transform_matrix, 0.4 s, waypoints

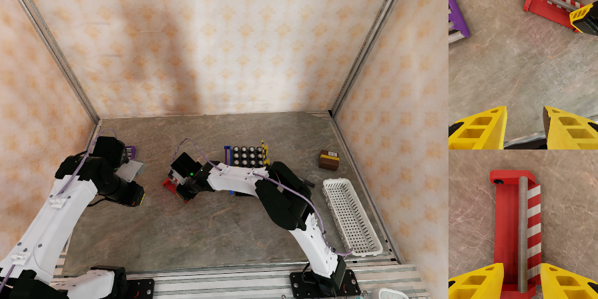R 330 125 38, 33 36 -87, 77 -63 3, 32. L 230 268 180, 24 -8 -97, -31 -95 0, 33. Camera -119 16 833, 62 -4 -78, -5 -100 2
right matrix: 0.541 0.774 0.330 0.330 0.683 -0.633 0.365 0.125 0.491 0.028 -0.871 0.038; gripper: 0.032
left matrix: 0.917 -0.314 0.245 0.230 -0.303 -0.949 -0.083 0.268 0.258 0.002 -0.966 0.180; gripper: 0.033

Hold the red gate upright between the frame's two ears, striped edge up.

right matrix: 0.538 0.773 0.336 0.338 0.677 -0.633 0.375 0.130 0.503 0.026 -0.864 0.027
